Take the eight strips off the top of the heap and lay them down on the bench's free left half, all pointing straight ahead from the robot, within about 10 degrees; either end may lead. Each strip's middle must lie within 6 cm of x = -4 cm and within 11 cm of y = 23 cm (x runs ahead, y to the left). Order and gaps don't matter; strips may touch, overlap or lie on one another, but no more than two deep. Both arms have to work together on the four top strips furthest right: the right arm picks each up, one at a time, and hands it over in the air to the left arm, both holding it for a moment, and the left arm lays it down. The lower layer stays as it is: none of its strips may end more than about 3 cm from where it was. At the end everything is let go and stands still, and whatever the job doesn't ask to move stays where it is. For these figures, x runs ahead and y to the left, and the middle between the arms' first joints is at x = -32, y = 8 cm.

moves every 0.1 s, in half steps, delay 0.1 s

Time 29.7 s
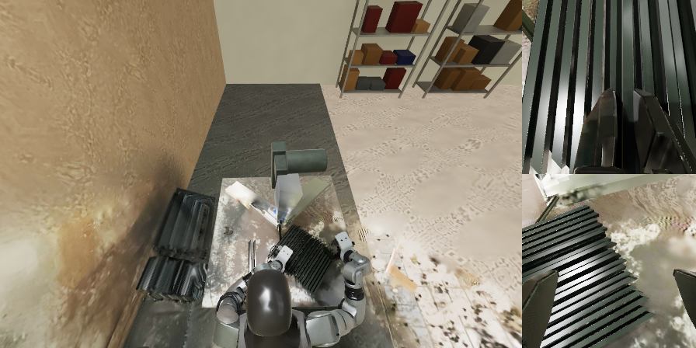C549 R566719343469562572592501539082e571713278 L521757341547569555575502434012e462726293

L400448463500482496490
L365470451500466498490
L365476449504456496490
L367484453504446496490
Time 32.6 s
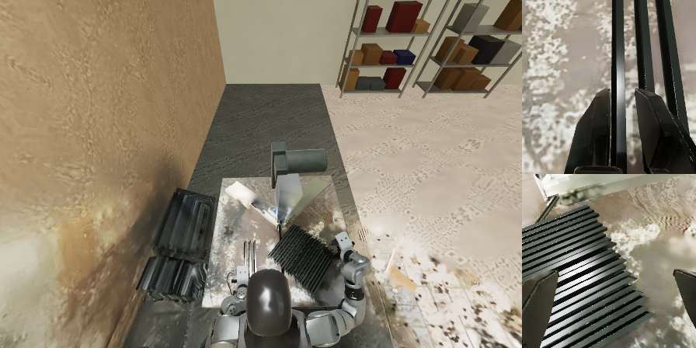C549 R566719343469562572592501539082e571713278 L472753323500567574600501500018e446732257

L623472521496556500500
L638496525494560502506
L641506522492562502506
L644510524494560504500
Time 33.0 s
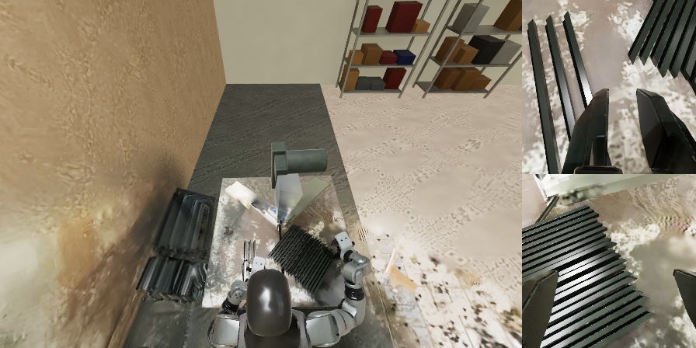C549 R566719343469562572592501539082e571713278 L493745329524566571595501468022e454733275

L646508526494556504500
L634514529496544504500
L626518529496534504500
L585536523498520504500
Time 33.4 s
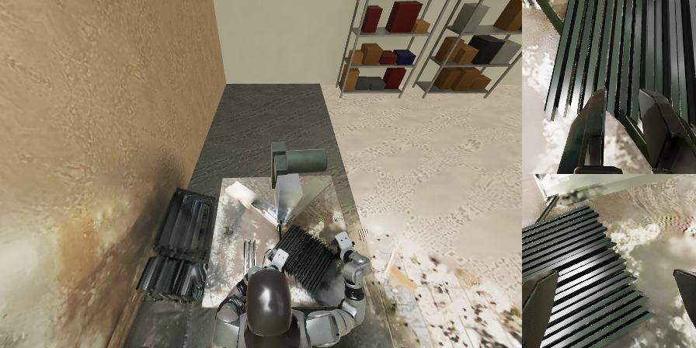C549 R566719343469562572592501539082e571713278 L518746334545568558579500439023e463729290

L553548517498510502500
L523536511
L511510511
L508494508
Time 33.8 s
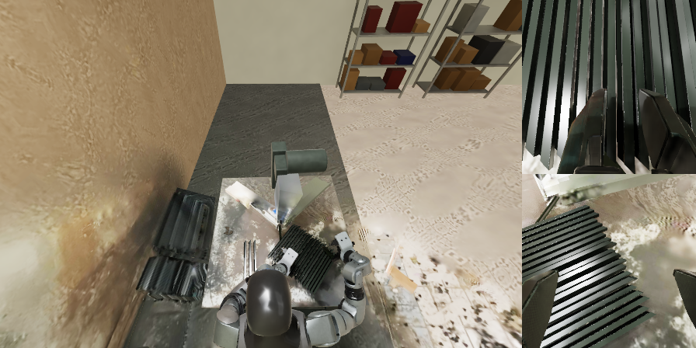C549 R566719343469562572592501539082e571713278 L527754336548570553575499434023e467726293

L506490506
L504490508
L504490508
L502492506
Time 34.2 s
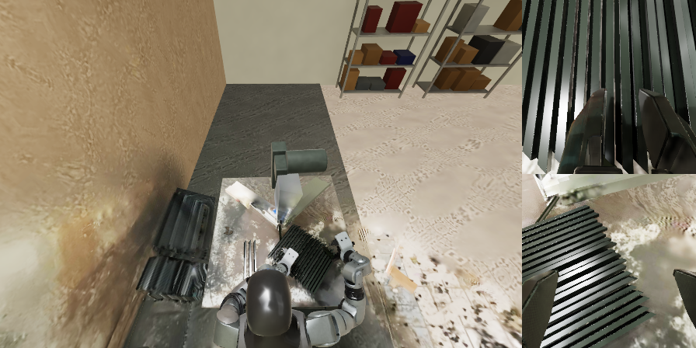C549 R566719343469562572592501539082e571713278 L527753336548569554575500434023e467726293

L500496504
L500496502
hold
hold
hold
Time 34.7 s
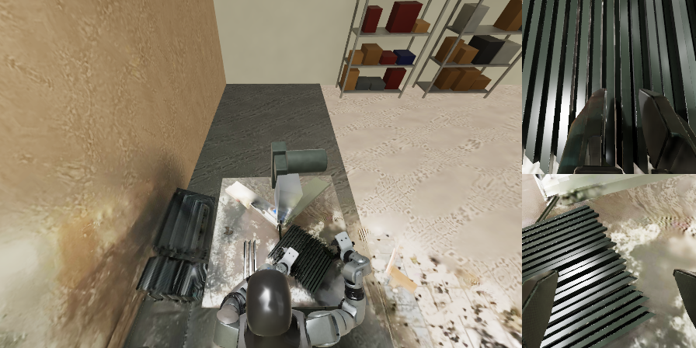C549 R566719343469562572592501539082e571713278 L527753336548569554575500434023e467726294

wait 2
L502512500
L502522500500498500500
L500530500
L498534498
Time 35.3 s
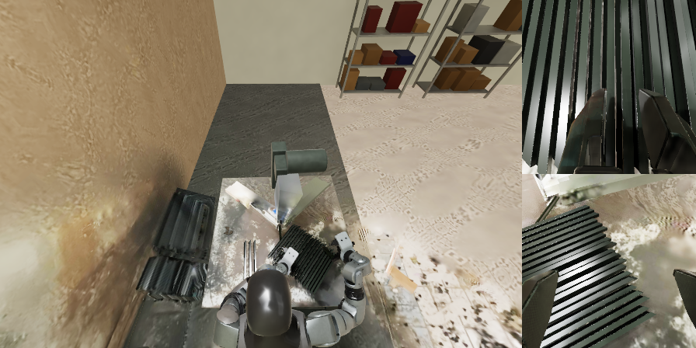C549 R566719343469562572592501539082e571713278 L528754337548569555575500434023e467726293

L498524498
L496520500
L496512500
L496510498
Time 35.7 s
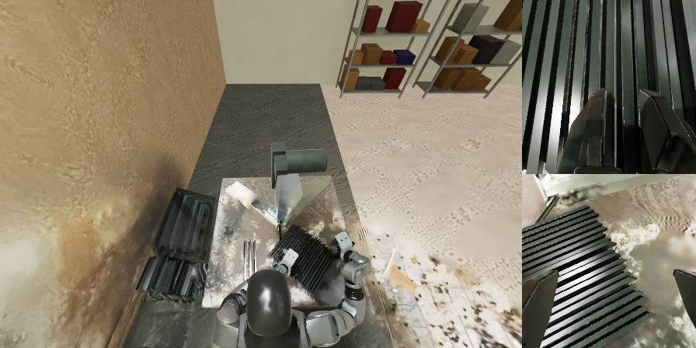C549 R566719343469562572592501539082e571713278 L528757337548568555575499434023e467727292

L496508498
L496508498
L496508498
L496506498
L498504500
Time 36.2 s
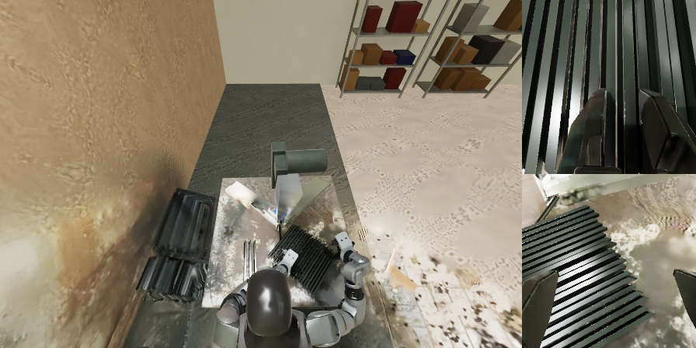C549 R566719343469562572592501539082e571713278 L528758336548569555576500434023e467727292

hold
hold
hold
L500498500500500500482
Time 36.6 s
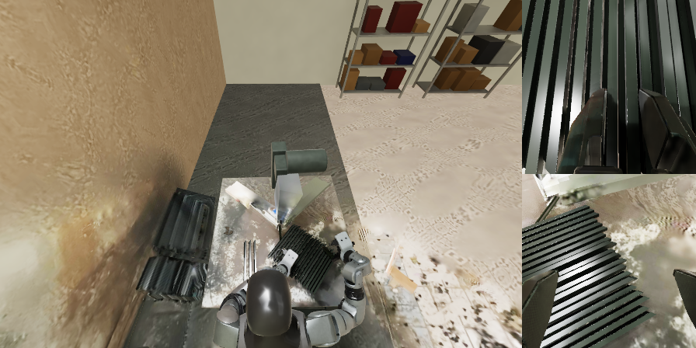C549 R566719343469562572592501539082e571713278 L527759337547569555576500435023e467727292

L500498500500500500482
L500498500500500500493
L500500500500500500494
L500498500500500500494
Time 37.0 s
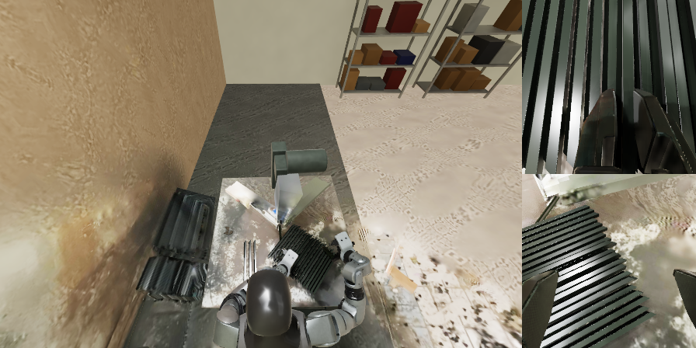C549 R566719343469562572592501539082e571713278 L527759337547569555576500435012e467727292

L500500500500500500494
R500500500500500500460 L496472498
R500500500500500500460 L494444496
R495518516500516500460 L451436487500496498490
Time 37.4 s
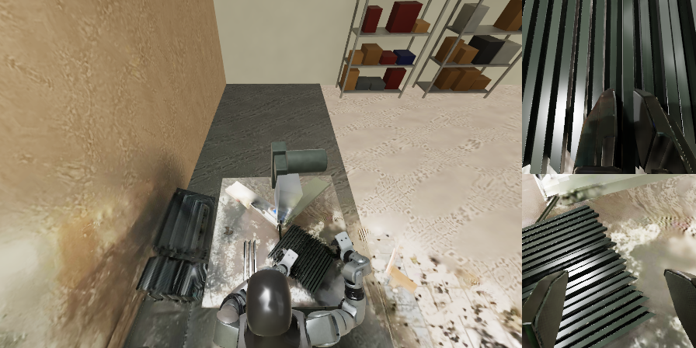C549 R566719343469562572592501539058e570713279 L527757337546569555576501435012e466727292

R488534535498534500476 L409446477500490498490
R484542543496548498488 L378468467502480496490
R488546543494554496500 L370478465502472496490
R490550537492556496500 L364486467504460496490
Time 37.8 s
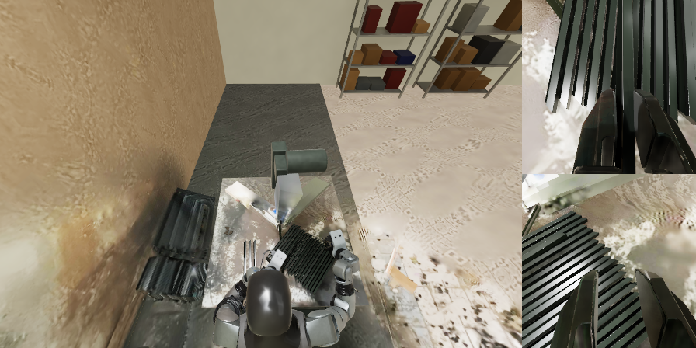C549 R564725349482562576598502521025e563717284 L510750332541570558581501442013e458730286

R496546534490558495500 L364486469504454498490
R501546526486560493500 L366490471504448498490
R503544522483558491500 L368490473506444496490
R501544518484556493500 L368500473506444498490
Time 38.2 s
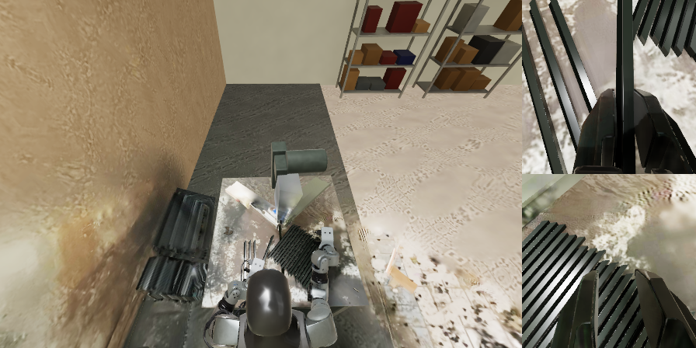C549 R560734355507567574599504486025e543721293 L486750325523570567595500467013e447732270

R493546516482554497500 L369504477506444500490
R493550510482554501500e391450530 L397524488506454500490
R486552509482552503500e411442527 L428542494506464500490
R486554507484544505500 L460546500506480502490
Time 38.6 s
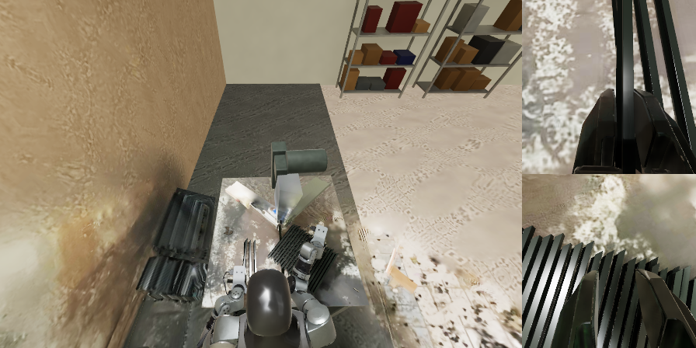C549 R558744357530576558588501453025e524716299 L466754321502570572600499498013e442730254

R484552507486540505500 L482544501502492502490
R482528509494522502500 L496528500
R481504513 L498518496
R491484517504496498500 L500510492
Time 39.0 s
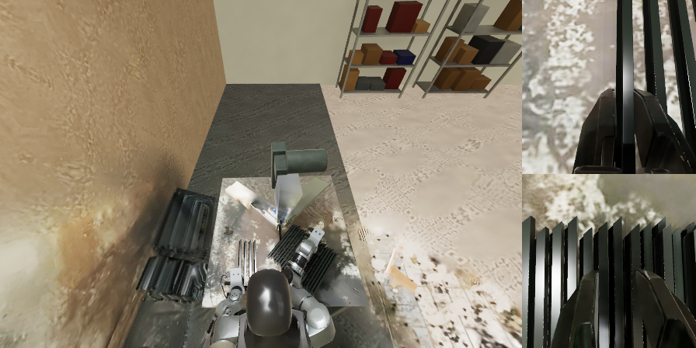C549 R557754355538583541575498434025e517709302 L462759322497568574600500504013e442729250

R489478523506494496500 L500508492
R489476523508492496500 L500508492
R489474523508492496500 L500506492
R491478521508494496500 L500506494
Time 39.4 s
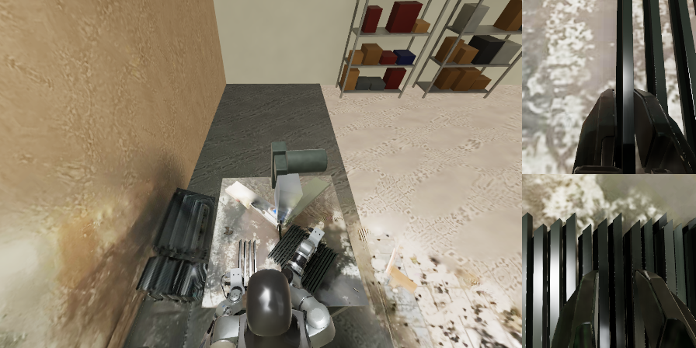C549 R556754355538583541575498434025e517709302 L463760321497568573600500504013e442729249

R495488510 L500502498
R498494506
R500496504
hold
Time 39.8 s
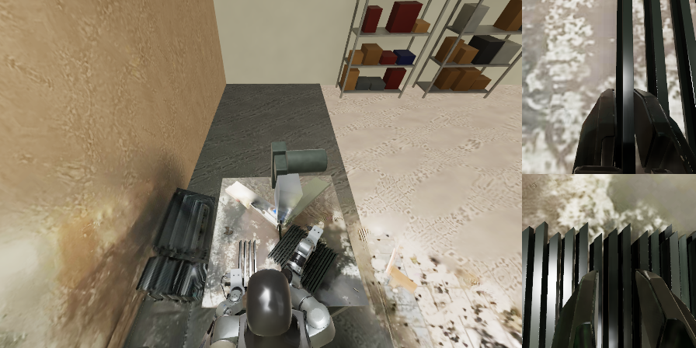C549 R555752357538581544577499436025e517709302 L463760321497568573600500504013e442729249

hold
hold
R496502502 L500500500500500500514
R494506504500502500500 L500500500500500500506
R494518504
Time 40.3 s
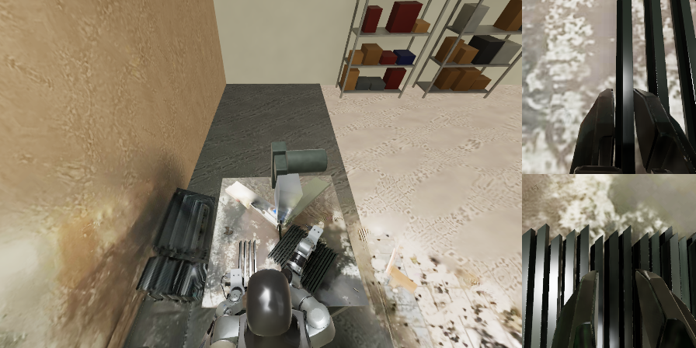C549 R555752358539581545576499435025e517709302 L463760321497568573600500504017e442729249

R494530500
R496534500
R498538496
R496532498
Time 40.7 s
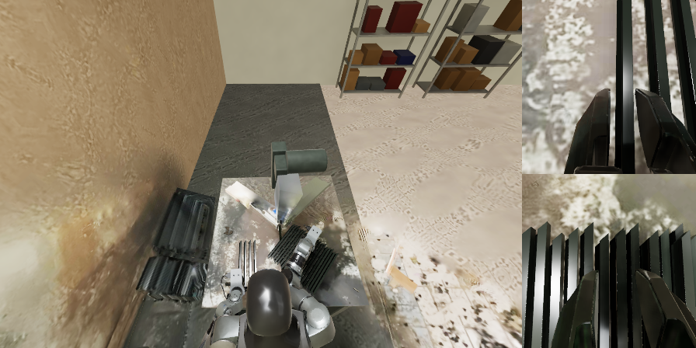C549 R555755358539580545576499435025e517710302 L463760321497568573600500504018e442729249

R500522498
R500514496
R504510494
R504508494
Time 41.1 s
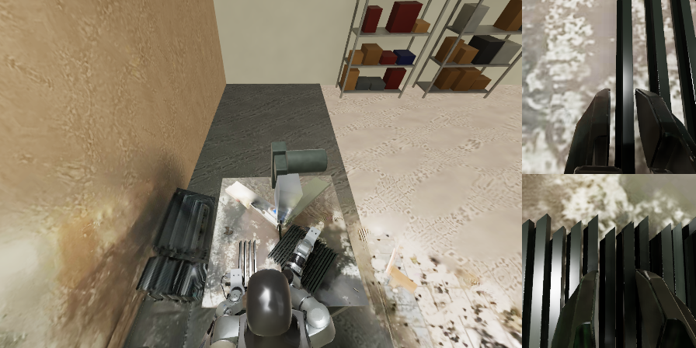C549 R554758359539580545577500436025e517710301 L463760321497568573600500504018e442729249

R502508494
R502508494
R502506496
R502504498
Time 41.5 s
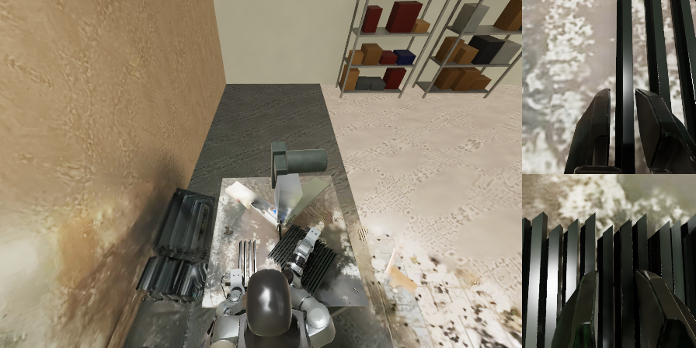C549 R554759358539581545576499435025e517711301 L463760321497568573600500504018e442729249

hold
hold
hold
R500500500500500500481
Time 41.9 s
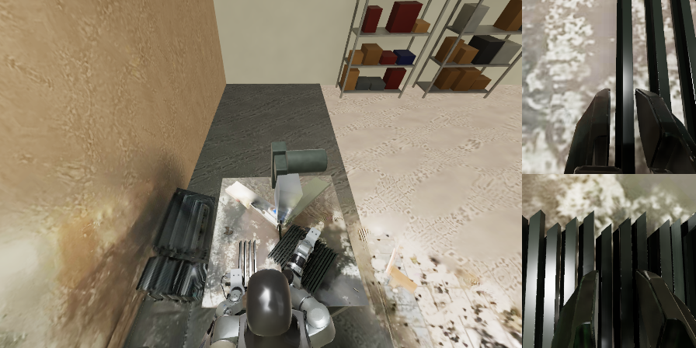C549 R554759358539581544576499435025e518711301 L463760321497568573600500504018e442729249

R500500500500500500481
R500500500500500500492
R500500500498500500494
R500500500498500500494
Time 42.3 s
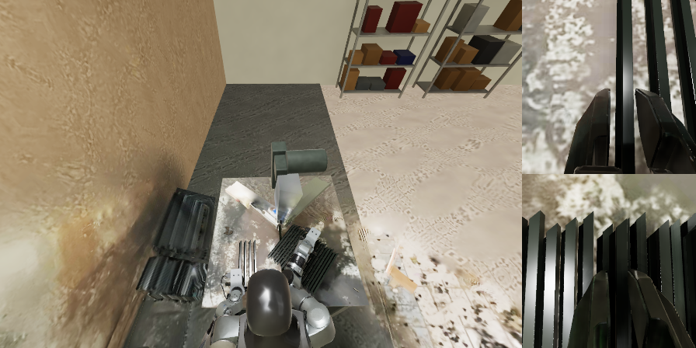C549 R554759358539581544576499435013e518711301 L463760321497568573600500504018e442729249

R498500498500500500494
R488470501 L500468500500502500500
R480440501 L500436500502504500500
R432436504500494500490 L534408506506526498500
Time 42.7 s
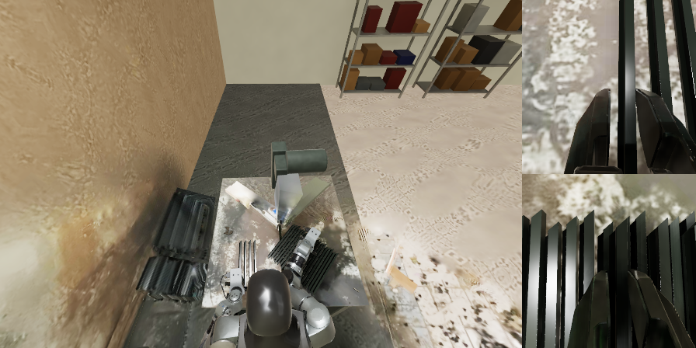C549 R553757358538581544576499435013e516710301 L462758321497568573600501504018e442729251

R388448506500490498490 L567404510508546500500
R368470505498488498490 L601432515508562498500
R376482507500492498490 L617464512506564498500
R398492508502494498490 L623492511504562498512
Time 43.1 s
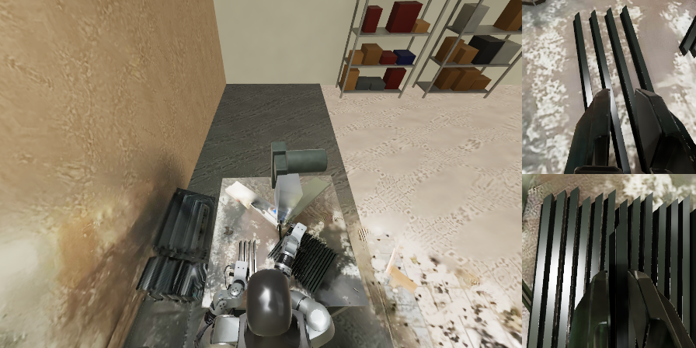C549 R534748359536581546580499440013e507704298 L474742325517562576597501478018e440729264

R412496507502494500490 L625502513504560496512
R452496505 L603506514504548498507
R476496505 L583508513502536500500
R492496502 L548506507500518500500
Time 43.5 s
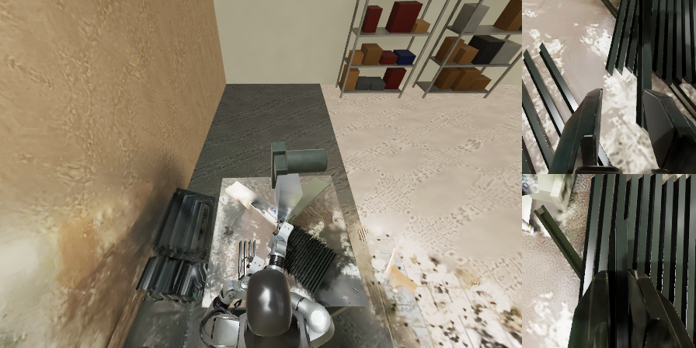C549 R521748360535581547582499442013e503702296 L494741328544559568584500446030e443730275

R494496504 L522506503500508500500
R496494504 L506502500
R496494504
R498496504
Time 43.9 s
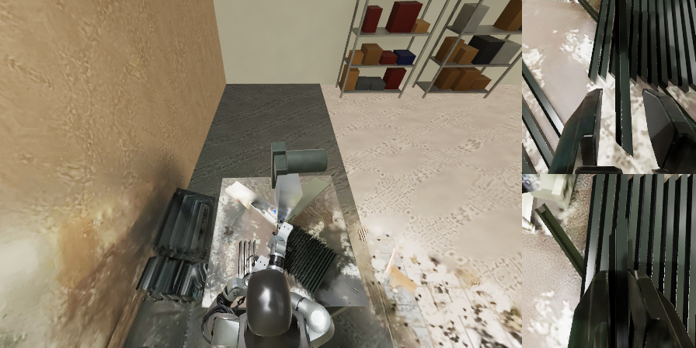C549 R521748360534581547582499443013e502702296 L498742328547559565581500441030e445730278

R498498502 L500498502
hold
hold
hold
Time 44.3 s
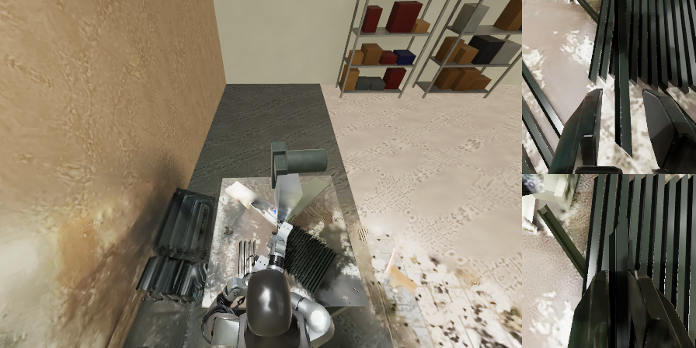C549 R520748360534581548582499443013e502701296 L498742328548559565581500441030e445730278

hold
L504512506
L509524512
L509534516
L509534516
